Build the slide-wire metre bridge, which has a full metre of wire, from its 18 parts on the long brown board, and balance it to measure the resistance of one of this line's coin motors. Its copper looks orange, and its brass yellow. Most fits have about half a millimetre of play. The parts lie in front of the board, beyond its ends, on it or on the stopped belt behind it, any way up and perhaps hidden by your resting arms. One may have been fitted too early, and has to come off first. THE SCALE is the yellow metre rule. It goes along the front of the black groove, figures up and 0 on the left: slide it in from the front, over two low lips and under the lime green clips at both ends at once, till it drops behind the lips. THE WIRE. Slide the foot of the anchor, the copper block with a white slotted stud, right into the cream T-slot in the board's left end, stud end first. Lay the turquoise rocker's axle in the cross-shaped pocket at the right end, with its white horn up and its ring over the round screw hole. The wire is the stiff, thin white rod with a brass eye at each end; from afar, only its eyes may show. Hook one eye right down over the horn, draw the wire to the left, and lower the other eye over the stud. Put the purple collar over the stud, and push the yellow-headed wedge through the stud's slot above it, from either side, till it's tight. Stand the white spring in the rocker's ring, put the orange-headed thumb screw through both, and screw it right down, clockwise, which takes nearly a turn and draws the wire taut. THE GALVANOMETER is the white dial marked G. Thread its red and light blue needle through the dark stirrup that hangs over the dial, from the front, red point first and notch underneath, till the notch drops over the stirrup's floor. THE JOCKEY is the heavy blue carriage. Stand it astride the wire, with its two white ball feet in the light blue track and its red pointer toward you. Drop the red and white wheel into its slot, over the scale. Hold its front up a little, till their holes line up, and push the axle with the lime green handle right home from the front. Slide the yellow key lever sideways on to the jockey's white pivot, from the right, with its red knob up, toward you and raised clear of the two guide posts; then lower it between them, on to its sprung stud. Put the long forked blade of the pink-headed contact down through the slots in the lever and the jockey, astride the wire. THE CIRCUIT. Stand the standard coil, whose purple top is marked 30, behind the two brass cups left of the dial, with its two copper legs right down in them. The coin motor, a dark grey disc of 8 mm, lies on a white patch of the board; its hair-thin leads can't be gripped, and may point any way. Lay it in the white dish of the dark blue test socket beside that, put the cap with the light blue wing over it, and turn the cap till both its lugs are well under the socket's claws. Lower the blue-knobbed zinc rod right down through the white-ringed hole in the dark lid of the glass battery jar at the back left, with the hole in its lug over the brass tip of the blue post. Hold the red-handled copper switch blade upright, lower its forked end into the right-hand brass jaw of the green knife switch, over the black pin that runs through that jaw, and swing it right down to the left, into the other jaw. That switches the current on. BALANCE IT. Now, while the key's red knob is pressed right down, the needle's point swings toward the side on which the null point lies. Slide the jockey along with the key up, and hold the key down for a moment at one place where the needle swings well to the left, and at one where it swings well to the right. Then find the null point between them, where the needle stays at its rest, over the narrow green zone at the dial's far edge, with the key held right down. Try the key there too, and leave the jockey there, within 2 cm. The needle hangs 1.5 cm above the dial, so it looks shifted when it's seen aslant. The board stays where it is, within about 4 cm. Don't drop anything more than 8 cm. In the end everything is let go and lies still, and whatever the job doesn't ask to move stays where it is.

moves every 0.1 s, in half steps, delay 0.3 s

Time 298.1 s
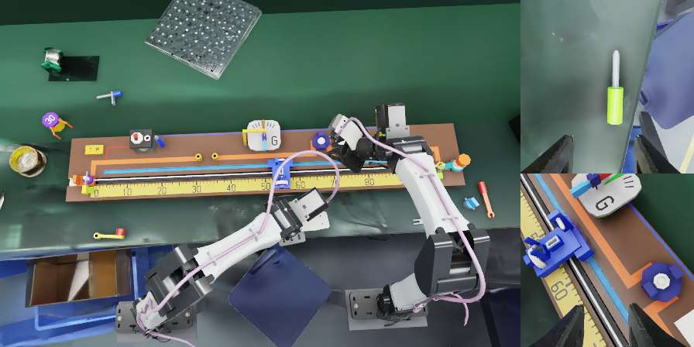C575 R547735332436573523549516586027 L522755284514599508520505402036

L485530485487500506500
L485530485487500506500
L485530485487500506500
L486526487487500506500
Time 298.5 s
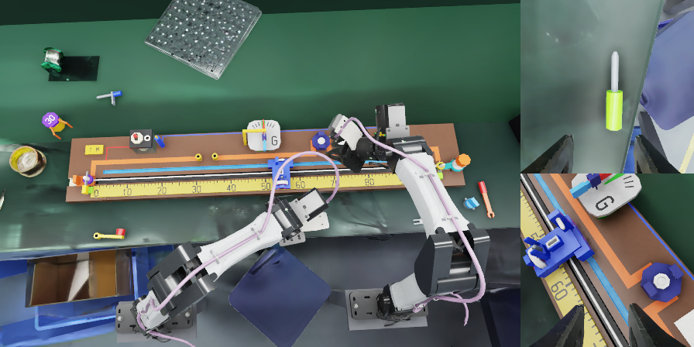C575 R547735332436573523549516586027 L523758284514599507520504402036

L488524488487500506500
L489518490491500504500
L492510491493500503500
L495502493
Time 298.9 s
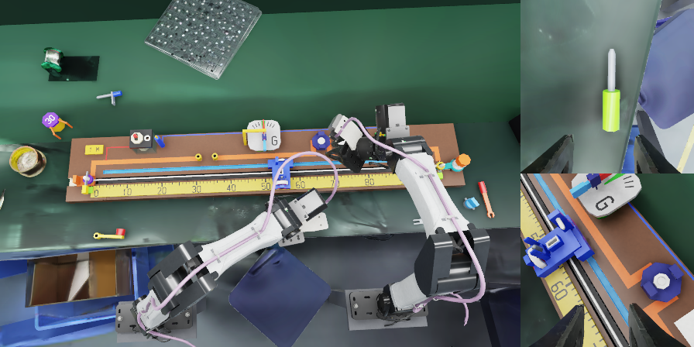C575 R547735332436573523549516586027 L522760284513599505520502402036

L498498496
hold
hold
L501496502
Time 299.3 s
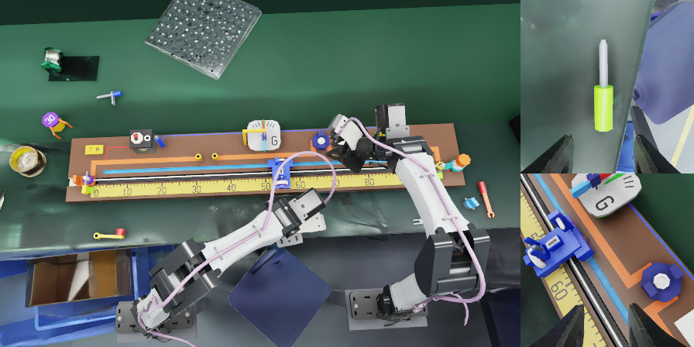C575 R547735332436573523549516586027 L521762282512599501520498402036

L502498504
L502496504
L502496504
L502498504
L503496503
L503496503
L504514505
L507526506
L507536506501498497500
L504534505
L503532501
L504528500
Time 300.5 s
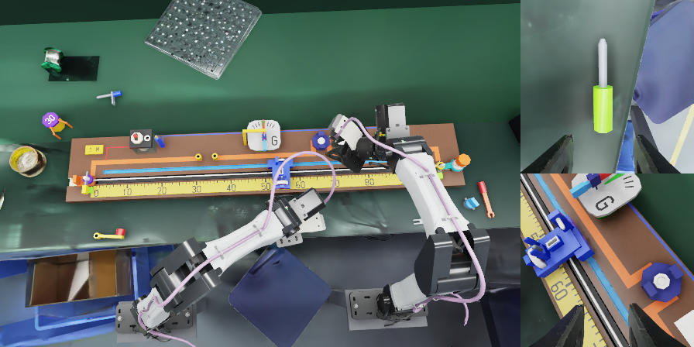C575 R547735332436573523549516586027 L521763282512599500520498402035

L504530498
L501530497
L500532496
L502530495
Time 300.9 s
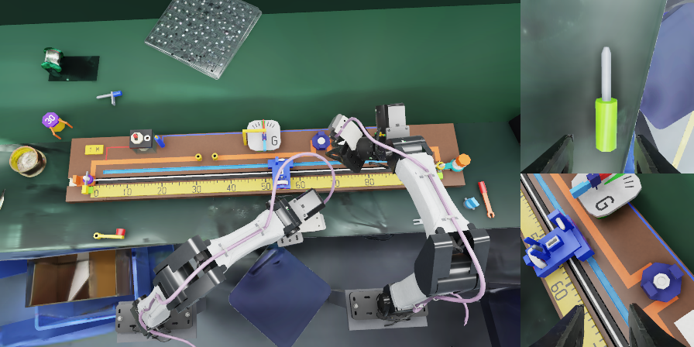C575 R547735332436573523549516586027 L522766283513599501520498402035

L502524495
L500520496
L499514494
L499512494
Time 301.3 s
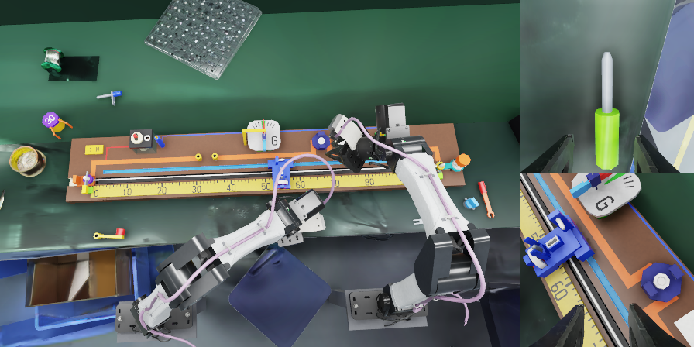C575 R547735332436573523549516586027 L522769283513599501520498402035

L499512492
L497514493
L498512494
L498508496
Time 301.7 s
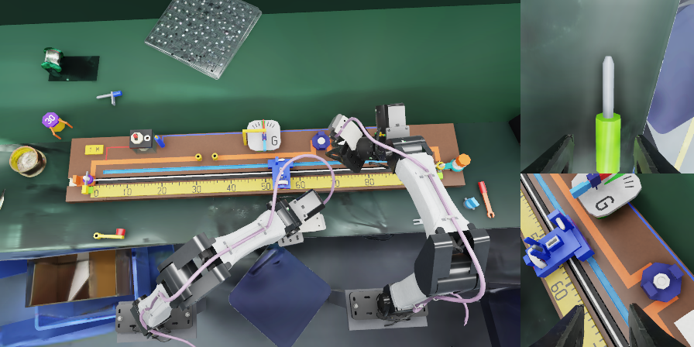C575 R547735332436573523549516586027 L522770284513599501520499402035

hold
hold
hold
hold
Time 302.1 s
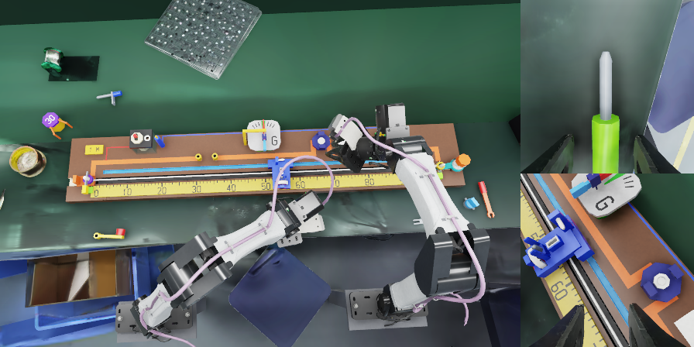C575 R547735332436573523549516586027 L522772283512599501520498402035

L499498498500500500465
L499498498500500500465
L500498500500502500486
L500498500500502500488
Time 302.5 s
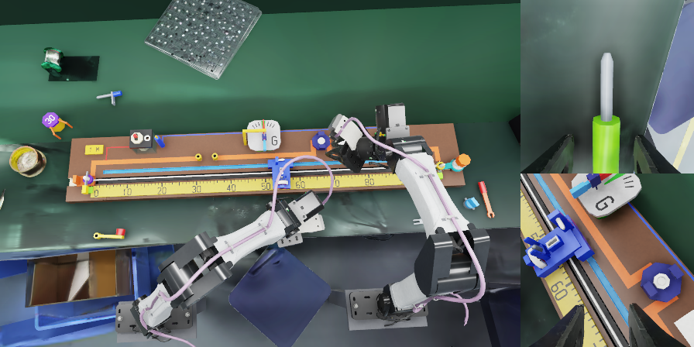C575 R547735332436573523549516586027 L522772283513599501521498402025

L500498500500502500488
L500498500500502500488
L500468500
L500438500
L500438500
L506444504
L509454505504500494490
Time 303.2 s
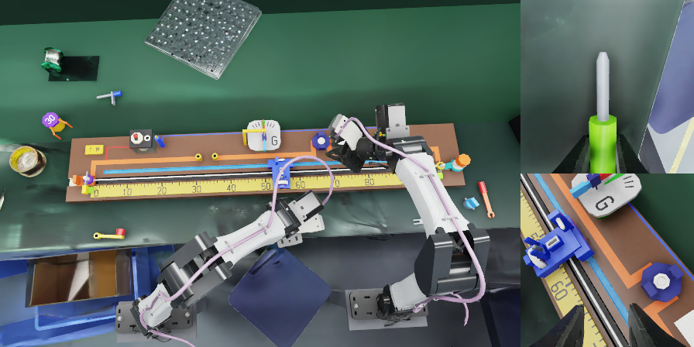C575 R547735332436573523549516586027 L521771283512599500521498402013

L509460505504500494490
L511462506506500493490
L512460508506500493490
L512464508506500493490
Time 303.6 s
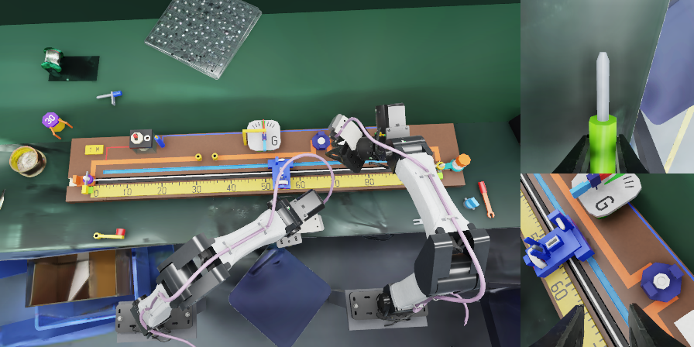C575 R547735332436573523549516586027 L520769282509600498521497402013

L511474506504502494490
L503490503
hold
L497506499
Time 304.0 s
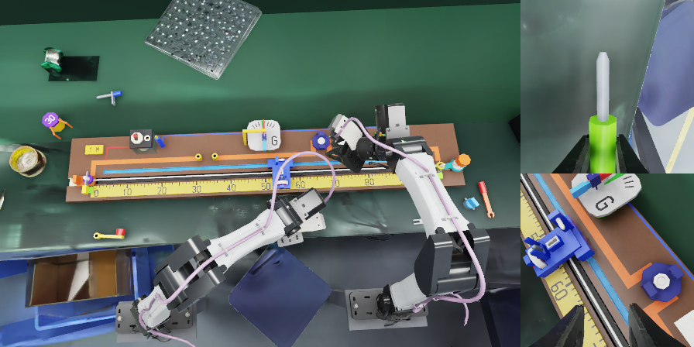C575 R547735332436573523549516586027 L521764283512599500521498402013

L499506498
L500506500
L499506498
L499506498
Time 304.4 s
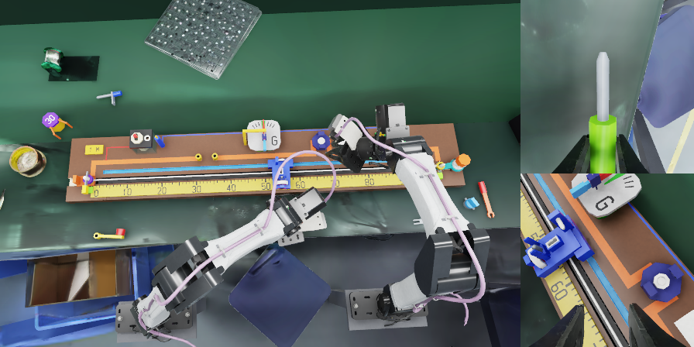C575 R547735332436573523549516586027 L522763283513599501521498402013

L500506500
L500506500
L500506500
L500506500
L496490500501488502490
L491474499501478502490
L491474504503464503490
L496472511505454502490
L498470516509446501490
L497472519511444500490
L495474518513442501490
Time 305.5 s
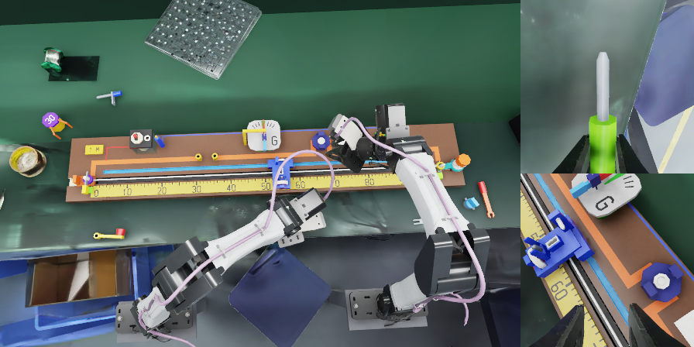C575 R547735332436573523549516586027 L521763282511599500528497404013

L492474517513440501490
L492474517514440498490
L491472519514440496490
L489472520515440495490
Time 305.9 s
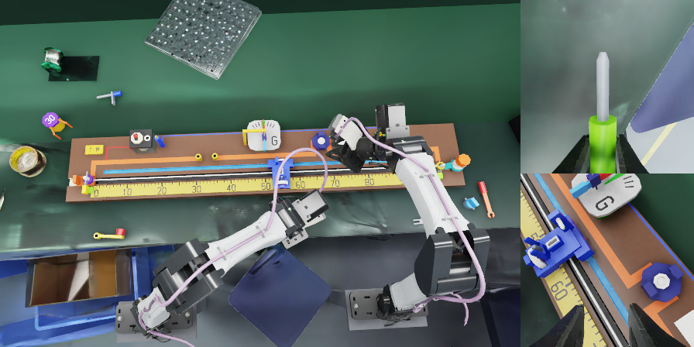C575 R547735332436573523549516586027 L521762283509599505550500413013

L489474520515440495490
L488476518517440495490
L488478518517440495490
L488480518517440495490
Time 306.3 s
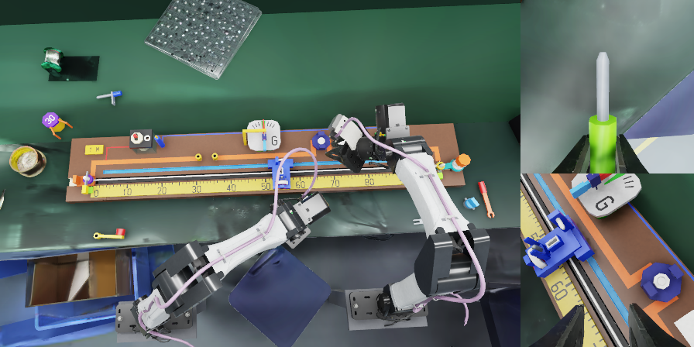C575 R547735332436573523549516586027 L521761284507599510570502429013

L486480519517440495490
L485482520518440492490
L485480520518440492490
L484480518520440491490
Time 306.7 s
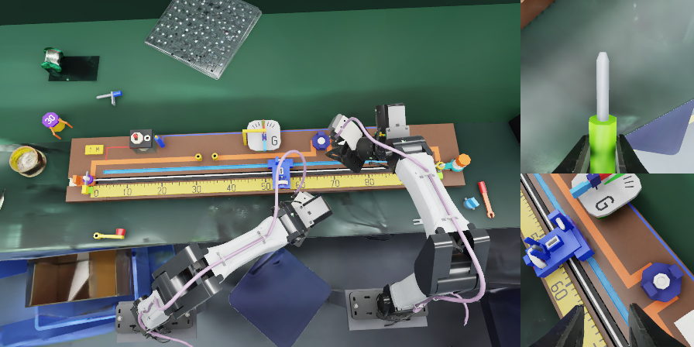C575 R547735332436573523549516586027 L520760285505599516586504449013

L484480518520440491490
L485486520519440489490
L484494522521440489490
L483508527518454492490
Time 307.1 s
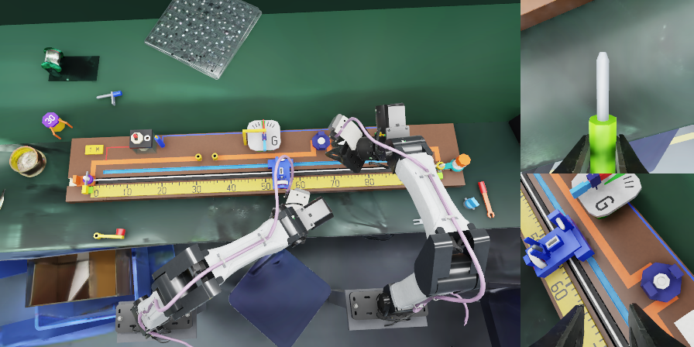C575 R547735332436573523549516586027 L520760286503597522596503473013

L484516529515468495490
L487520530513480499490
L486524528511484500490
L484528524510488502490
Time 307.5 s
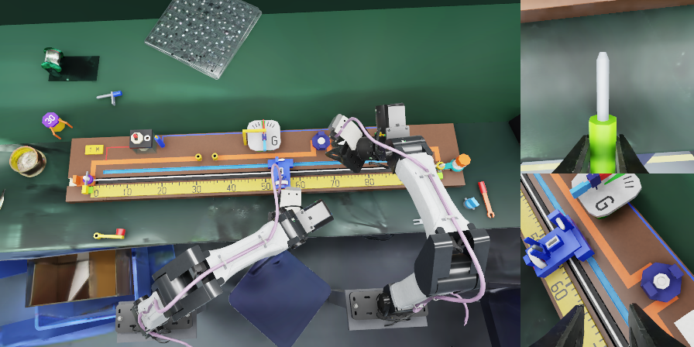C575 R547735332436573523549516586027 L519760288502596528600499496013

L479528527507490506490
L479524531506490508490
L477520534506492508490
L480516535506492508490
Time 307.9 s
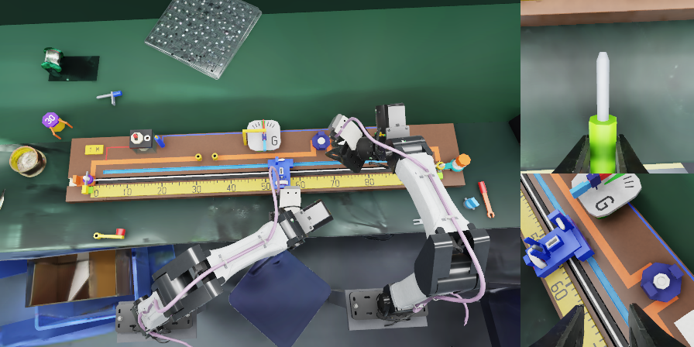C575 R547735332436573523549516586027 L520761289505595530600495499013

L486508532507494506490
L490506526507496506490
L490506522507496506490
L490508517507496506490
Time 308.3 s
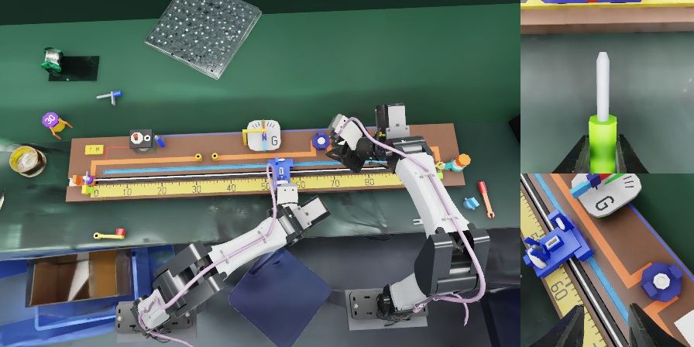C575 R547735332436573523549516586027 L519763292503595530600496502013

L490508517507496506490
L490508517507496506490
L489506516507496506490
L492504512504498505490
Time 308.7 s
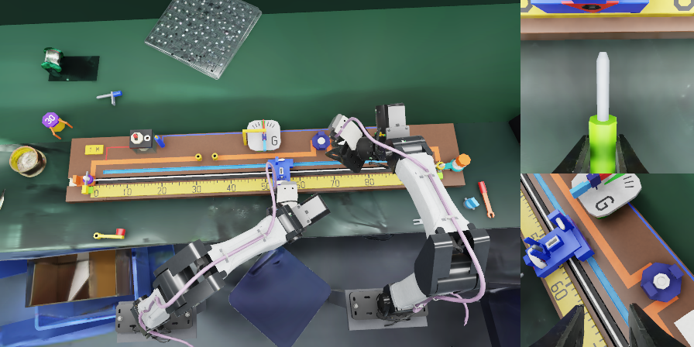C575 R547735332436573523549516586027 L519763292503595530600496502013

L497500508
L500498504
hold
hold
